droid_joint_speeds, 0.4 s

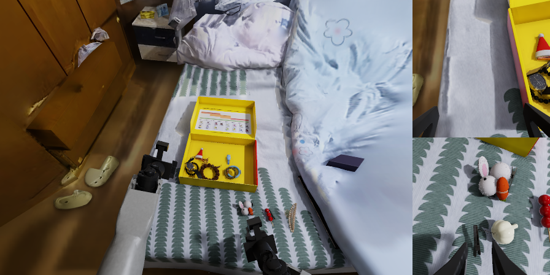R joints 19 -34 41 112 -35 -27 -39, 327 -101 67, 67 9 -74, 23 -97 8, 24. L joints -4 13 -7 -97 -2 44 6, 595 239 148, 74 -3 -67, -20 -96 -18, 85. Torso joints -452. Base. Camera 161 61 876, 60 -1 -80, -2 -100 -1

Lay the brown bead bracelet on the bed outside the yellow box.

[0.31, -0.09, -0.41, 0.34, -0.06, 0.05, -0.07, 0.72, 0.35, 0.45, -0.61, 0.10, -0.21, 0.24, 0.54, 0.25, 0.000, 0.000, 0.000, 0.000]
